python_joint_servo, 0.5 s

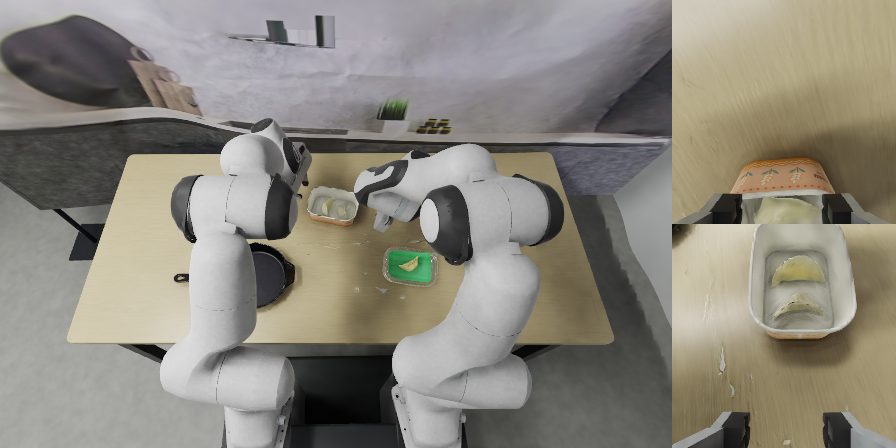R joints -11 21 20 -135 27 160 -47, 518 -125 105, 8 29 -95, 96 -26 0, 42. L joints -10 36 4 -107 -30 134 -9, 608 123 89, -11 -31 -94, 94 -34 0, 44. Camera -121 5 1142, 49 1 -87, -1 -100 -1
right.servo_j([-0.197, 0.369, 0.353, -2.356, 0.473, 2.789, -0.828])
right.gripper.move(0.042)
left.servo_j([-0.167, 0.622, 0.069, -1.862, -0.524, 2.331, -0.153])
left.gripper.move(0.044)

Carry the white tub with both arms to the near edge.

right.servo_j([-0.138, 0.484, 0.356, -2.233, 0.462, 2.807, -0.767])
right.gripper.move(0.044)
left.servo_j([-0.165, 0.618, 0.073, -1.873, -0.555, 2.343, -0.192])
left.gripper.move(0.045)
